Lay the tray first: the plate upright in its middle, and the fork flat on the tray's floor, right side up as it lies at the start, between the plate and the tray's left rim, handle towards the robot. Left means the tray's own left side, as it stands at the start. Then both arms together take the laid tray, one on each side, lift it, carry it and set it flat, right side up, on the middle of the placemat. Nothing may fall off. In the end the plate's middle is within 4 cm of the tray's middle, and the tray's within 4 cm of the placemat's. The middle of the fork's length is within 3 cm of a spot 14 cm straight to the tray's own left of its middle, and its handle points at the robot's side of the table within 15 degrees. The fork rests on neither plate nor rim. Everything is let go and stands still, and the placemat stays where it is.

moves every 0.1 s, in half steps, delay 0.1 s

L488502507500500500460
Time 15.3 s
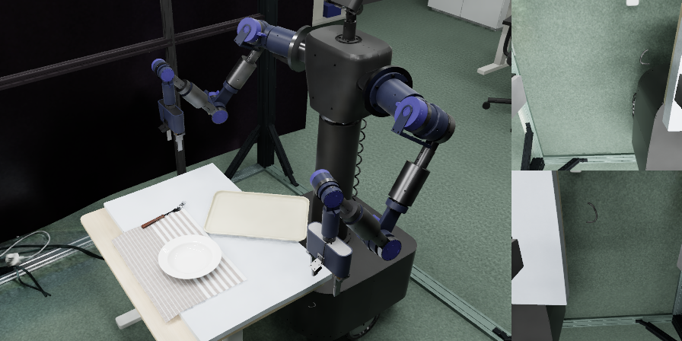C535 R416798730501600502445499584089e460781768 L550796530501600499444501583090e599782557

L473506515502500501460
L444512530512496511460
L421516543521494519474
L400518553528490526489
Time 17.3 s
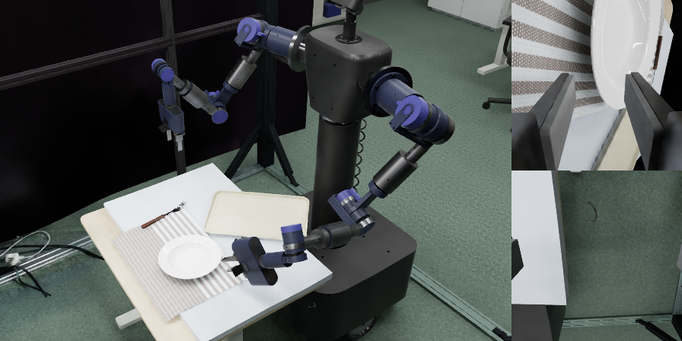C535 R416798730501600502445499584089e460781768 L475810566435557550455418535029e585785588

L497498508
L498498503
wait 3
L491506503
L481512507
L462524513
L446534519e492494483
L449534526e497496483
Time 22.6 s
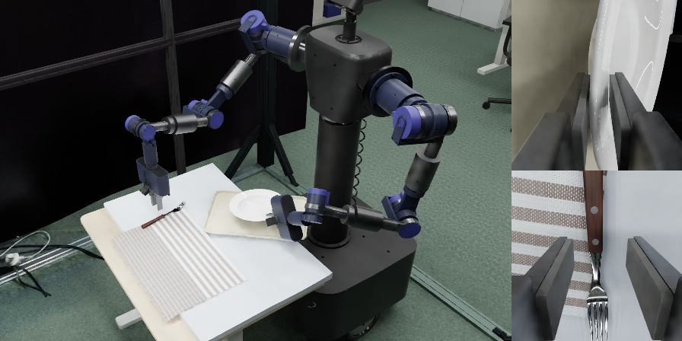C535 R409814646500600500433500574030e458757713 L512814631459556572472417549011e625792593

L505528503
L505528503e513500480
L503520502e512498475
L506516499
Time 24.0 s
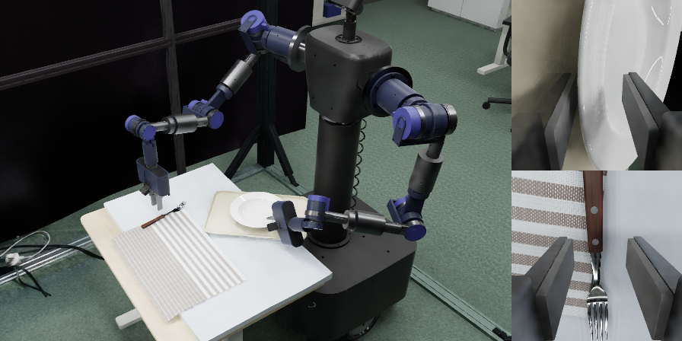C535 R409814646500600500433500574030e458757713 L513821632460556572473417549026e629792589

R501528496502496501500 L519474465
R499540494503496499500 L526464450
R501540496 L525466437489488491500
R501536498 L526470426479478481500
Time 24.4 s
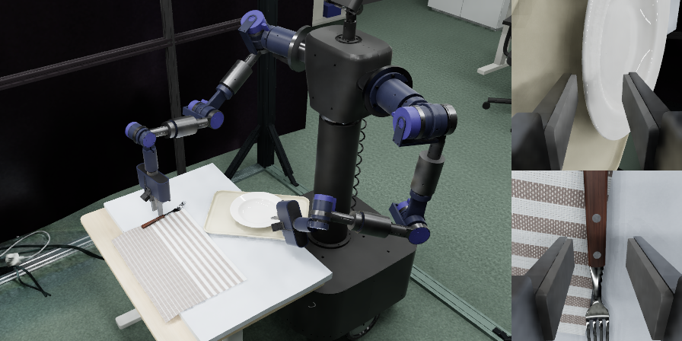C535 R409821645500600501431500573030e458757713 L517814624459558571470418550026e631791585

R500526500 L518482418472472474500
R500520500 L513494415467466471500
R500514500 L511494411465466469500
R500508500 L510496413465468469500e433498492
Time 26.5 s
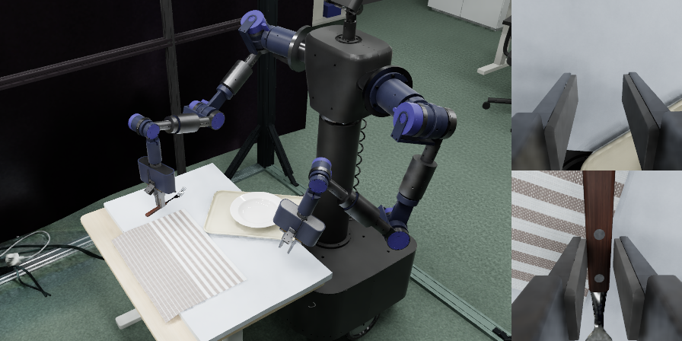C535 R414811645500600500419500558015e460759714 L524811585473595516419469549026e613790577

R593494502500422500490
R596500504500418500490
R595502506500418500490
R596502504500418500490
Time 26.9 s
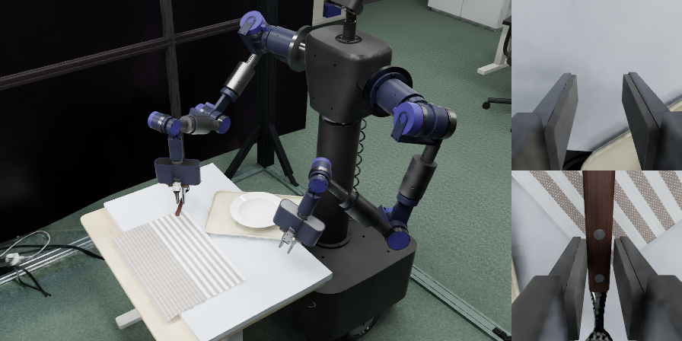C535 R434809646500600500400500502015e465765717 L524811585473595516419469549026e613790577

R596500504500416500490
R594500503500418500490
R596502504500418500490
R596500504500416500490
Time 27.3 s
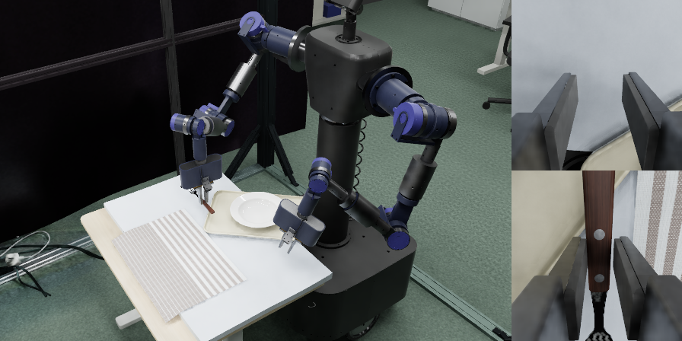C535 R454809646500600500419500441015e469770721 L524811585473595516419469549026e613790577

R593500505500418500490
R594500503499418502490
R596500504500418500490
R596500504500418500490
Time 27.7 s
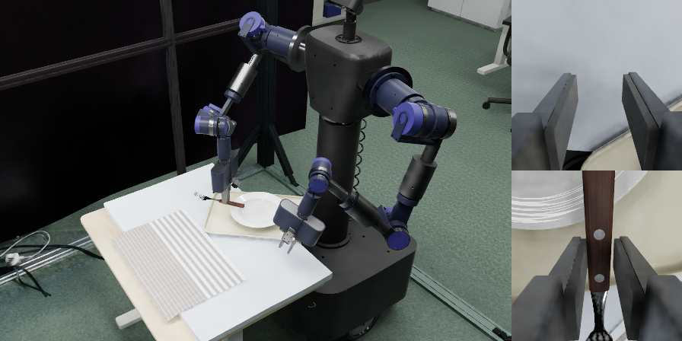C535 R475809647500600500471500404015e471772722 L524811585473595516419469549026e613790577

R594500503500418500490
R594498503500416500490
R594500503499416502490
R594500503499418502490
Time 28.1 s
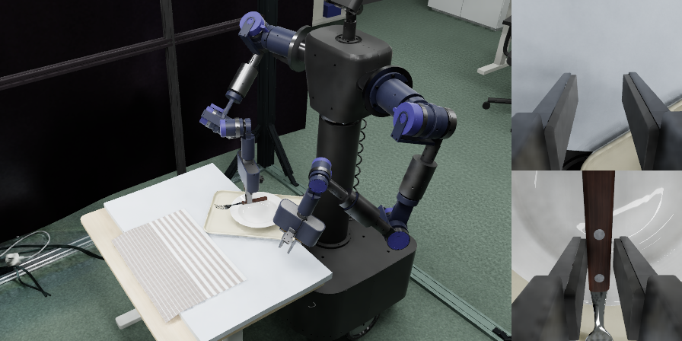C535 R496809648500600501535501406015e473772719 L524811585473595516419469549026e613790577

R596498504500418500490
R594498503500418500490
R594498503500418500490
R597500502500426500490
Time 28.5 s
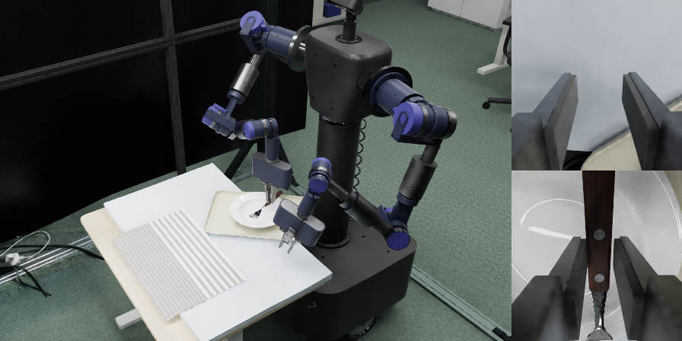C535 R517809648500600501584500446015e477769714 L524811585473595516419469549026e613790577

R600500505500434500490
R577510503500458500490
R550522500500484500490
R526528501
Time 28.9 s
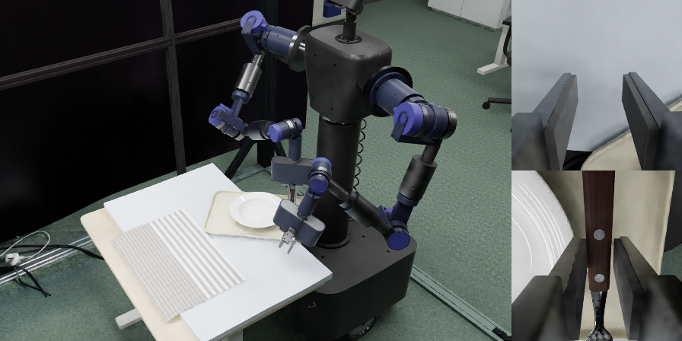C535 R535811649500600501599500483015e483767708 L524811585473595516419469549026e613790577

R507530500
R500518500e510514514
R499504502e509510508
hold
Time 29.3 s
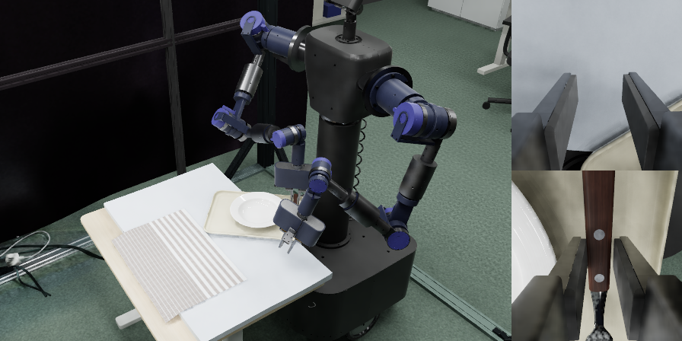C535 R537816649499600501599501485015e485769710 L524811585473595516419469549026e613790577

hold
hold
R501518498
R504534498
R504540501
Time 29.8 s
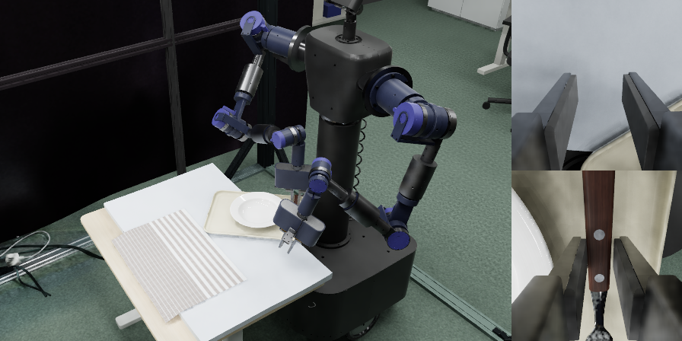C535 R538818648500600501599500485015e486769711 L524811585473595516419469549026e613790577

R502542501
R500532500
R500520500e516516516
R500510500499498502514e519514515
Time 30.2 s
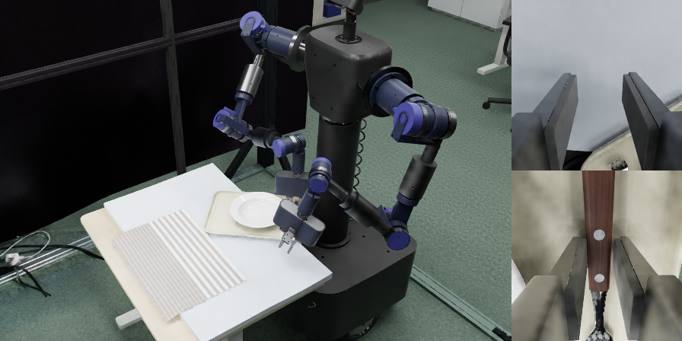C535 R538825648500600501599500485015e486772713 L524811585473595516419469549026e613790577

R502504501500500500512
hold
hold
hold
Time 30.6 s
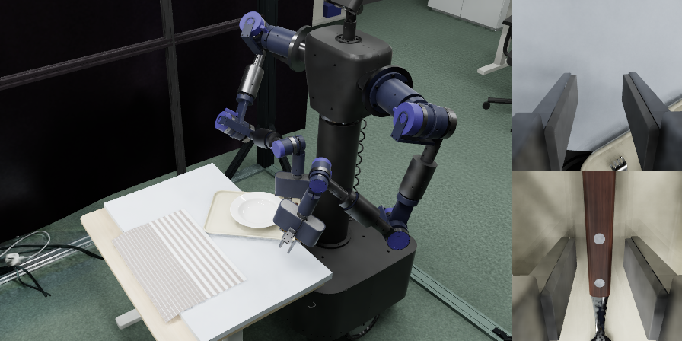C535 R538826648500600501599500485027e488773714 L524811585473595516419469549026e613790577

hold
R500484500
R500468500
R497444501
R493422500
R466442501 Le496502514
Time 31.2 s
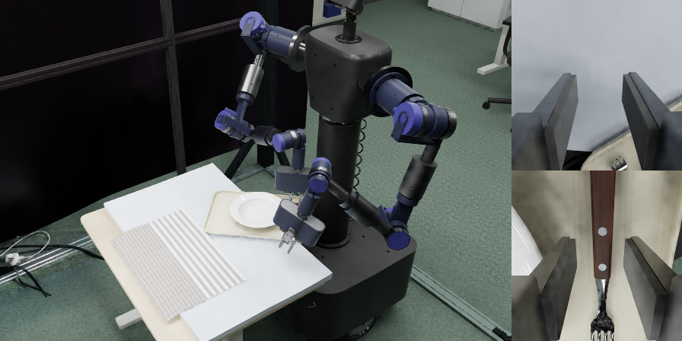C535 R537818649499600501599501485027e487771713 L524811585473595516419469549026e613790577

R441468502 Le495502518
R403488505 L506500516498498499540
R376500506 L512500529499498497540
R364506510 L525502560498490492531
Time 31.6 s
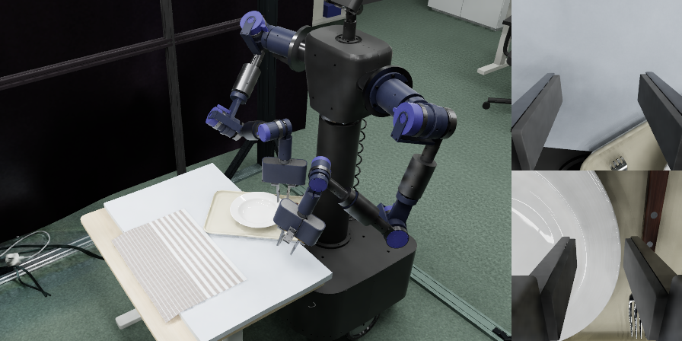C535 R522811650500600501599500486027e477769714 L524811586473595515418469549056e612790581

R362504509 L533504584494480487510
R359504509e396476544 L543504608493478481500
R359504509e395468545 L550504623493474478500
R359504509 L558502630492474480500
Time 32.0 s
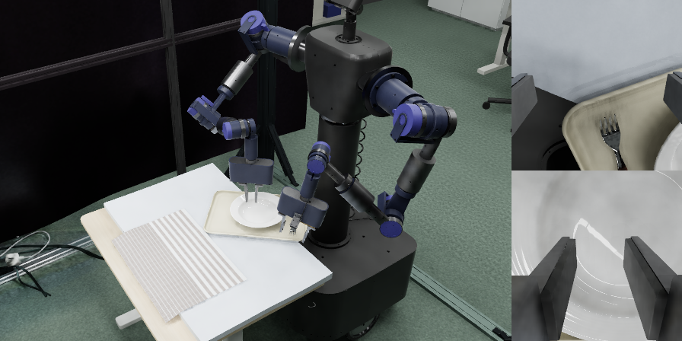C535 R496812651500600501599500485027e460767722 L531812602481598509410479538076e612791593

R361504510 L564502632492474480500e505488593
R374502509 L554502618495476482500e500486572
R386502508e429460537 L545500602495482482500
R422502505e442460526 L530500570498490489500
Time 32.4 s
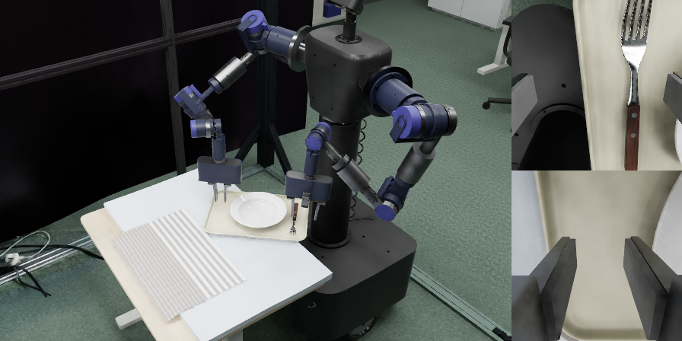C535 R465813654500600501599500486027e443761732 L544813632497600500402497517076e612788612

R449500504 L518498546e498498506
R478498500 L508498520e493502488
R494500501 L501498503
hold
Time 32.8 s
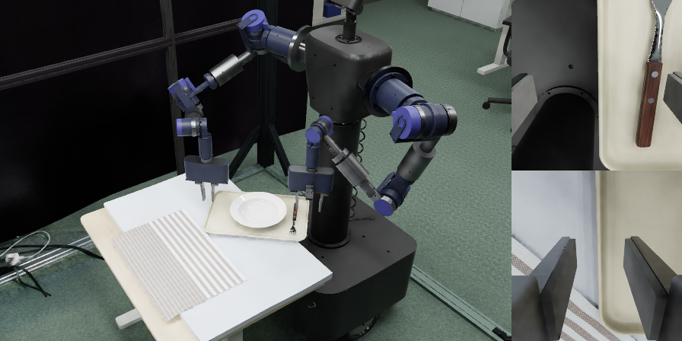C535 R456812654500600501599500485027e436756735 L548813641500600500401500514076e612787617

hold
hold
hold
hold
hold
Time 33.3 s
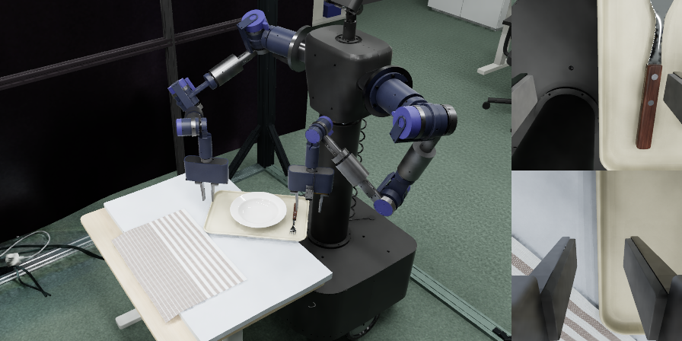C535 R456812654500600501599500485027e436756735 L548813640500600500401500514076e612787617

hold
R503510499 L499510504500500500460
R503522499 L498520506500500500460
R502540501 L498536506500500500471e503508466
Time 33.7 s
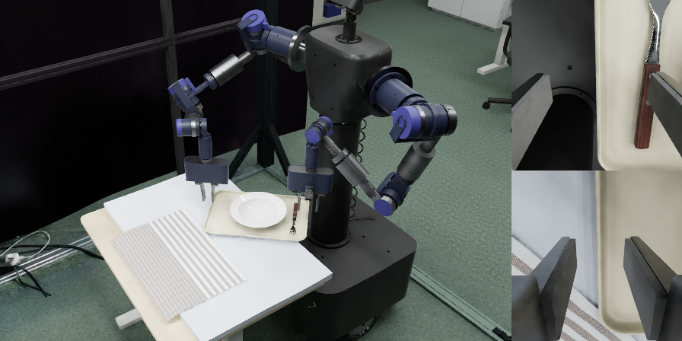C535 R456813654500600500599500485027e436756735 L548814641500600500401500514049e613788616

R502552501e498506513 L497550508500500500487e506510456
R502544501e496502509 L499544504500500500495
R499530502 L501530498
R500520500 L501520498e494504472
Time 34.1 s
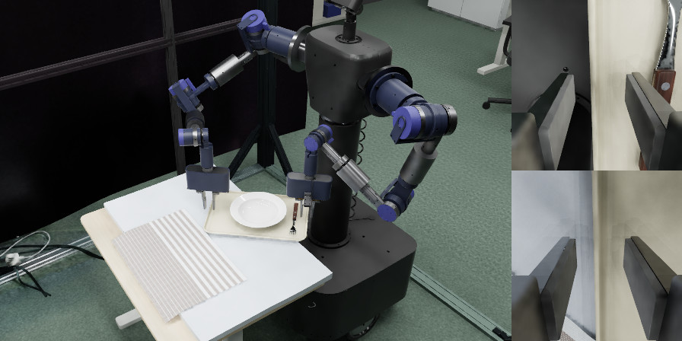C535 R456823654500600501599500485027e436758737 L547823642499600500401499514030e614789610

R502512501 L500512500e488504468
R500506500500500500473 L498506499498502499471
R500504500500500500473 L500502500500500500471
R500502500500500500492 L500502500500500500490
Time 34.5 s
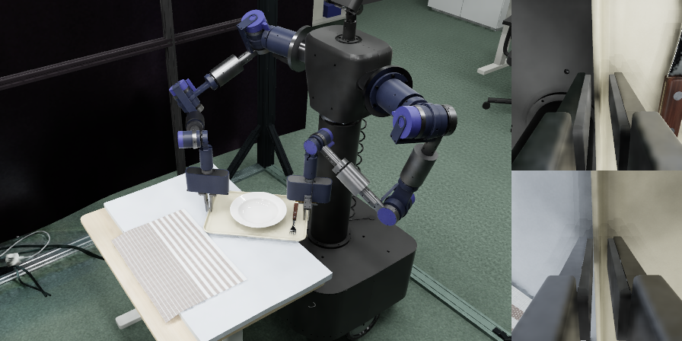C535 R456825654500600501599500485008e436758737 L548825642500600500401500515009e614789606

R500500500500500500493 L500502500500500500494e493500488
R500500500500500500493 L499500502500500500494e493500488
R500502500500500500494 L498500499500498500494
hold
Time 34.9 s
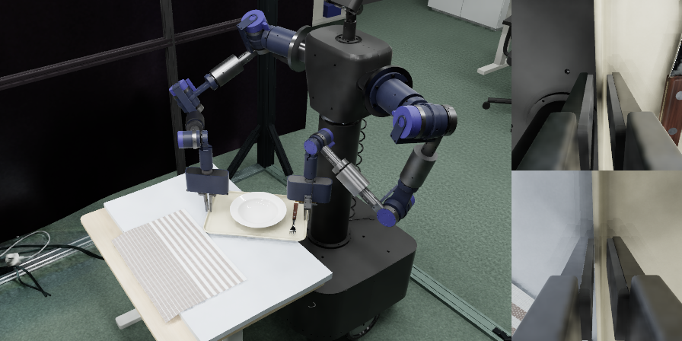C535 R456825654500600500599500485007e436758737 L548825642500600500401500515008e613790605

hold
R500490500 L499490502
R500480500 L499482502
R495466497 L494466494
R490452493 L488452492e458494494
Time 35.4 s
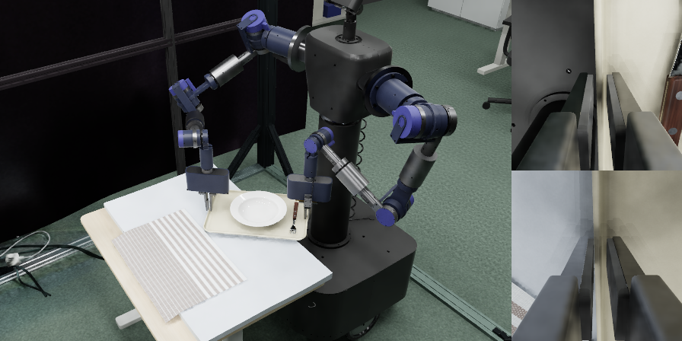C535 R456823654500600501599500485007e436757737 L548823642501600500401501516008e611789605

R474462485500504500493 L470462473499504502494e447494472
R460476481500508500493 L453476452499508502494
R446488483500518500494 L430488422500518500494
R435496485499528502493 L412496398500526500494
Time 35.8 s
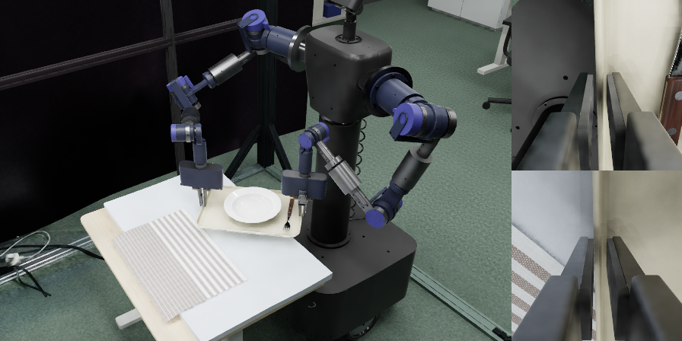C535 R449817651500600502598501480007e434754734 L540816634501600500402501521008e601788599

R432500486499532502493 L399498384499530502494
R432500483500532500493 L394500381500532500494
R436500481500532500493 L390498381500530500494
R438500480500534500493 L387496381499530502494
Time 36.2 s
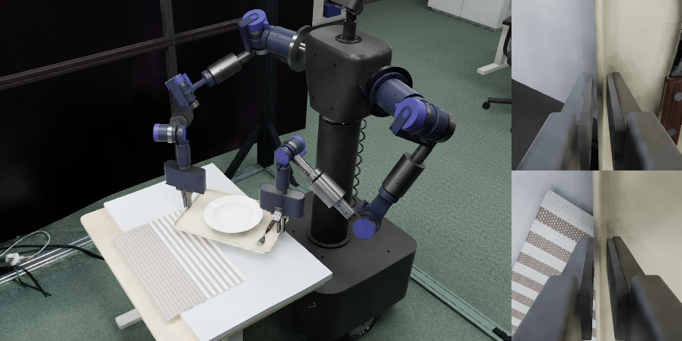C535 R434817648500600502590501457007e432751733 L519816610501600500410501544008e586782580

R441498480500534500493 L385498384499530502494
R445498478498532499493 L381496387499530502494
R449500476498534499494 L379496390500532500494
R450498474500534500494 L376496391502530501494
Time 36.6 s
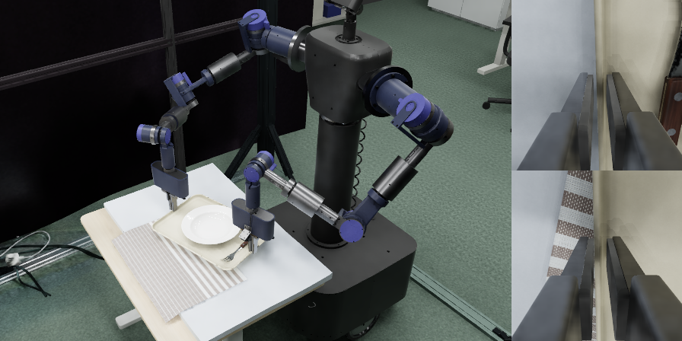C535 R422817644500600501577501436007e433748729 L494817586500600500424500565008e571769564

R452498471500532500494e521488458 L376496393500530500494e422420477
R456498468500532500494e524488453 L376494398499530502494e411408496
R462500467500524500494 L396494421499520502494
R461500469500516500494 L415492436499512502494
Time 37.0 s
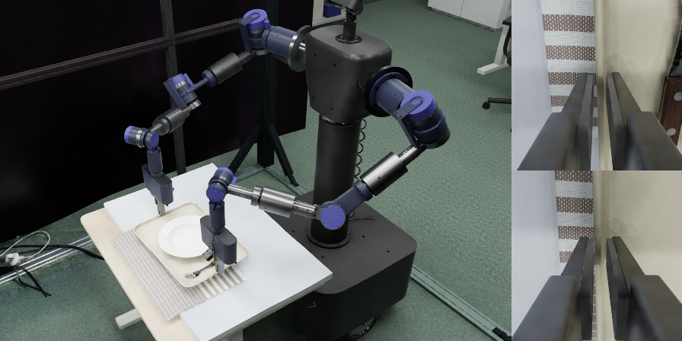C535 R412817637500600500559500419007e436745720 L468817563500600500442500581007e554752558

R469506474500508500494 L446504462
R479516481 L467510478
R489520491 L485518490
R499520497 L497518498
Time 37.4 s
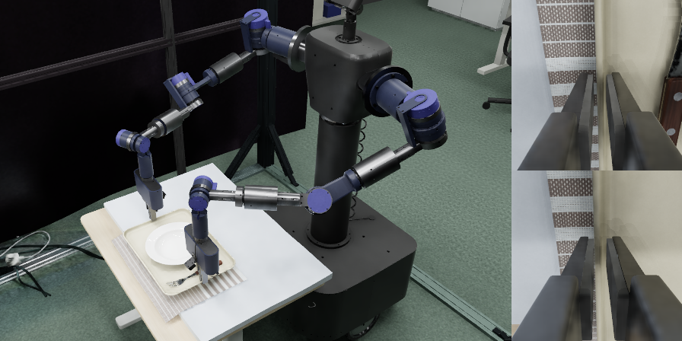C535 R406819633500600500555500416007e439740713 L458819556499600500445499584007e545742561

R500510500 L500510500
hold
hold
hold
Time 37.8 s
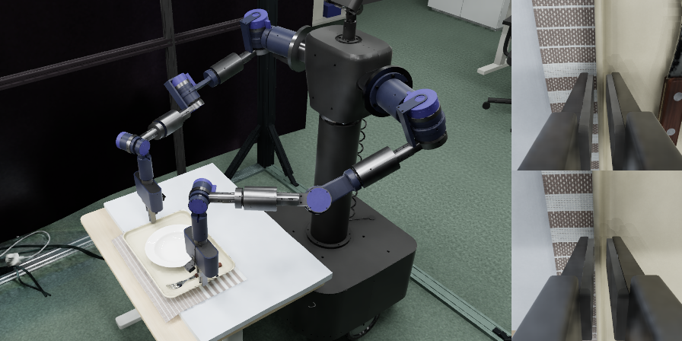C535 R405821632500600500555500416007e440740713 L457821556499600500445499584007e545742562

R499508497 L499510497
R499518494 L499518494
R499518494 L499516494
R501514496 L498514496
R499508497500500500522 L499510497501500498522
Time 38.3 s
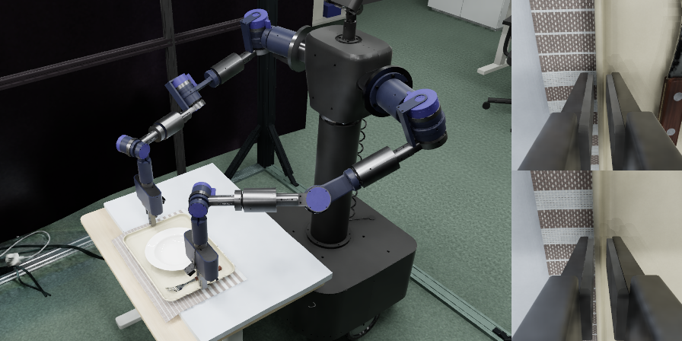C535 R405824631500600500554500416007e441740711 L457824555499600500445499584007e544741563

R499502497500500500522 L500502500500500500522
R500502500500500500510 L499500502500502500510
hold
hold
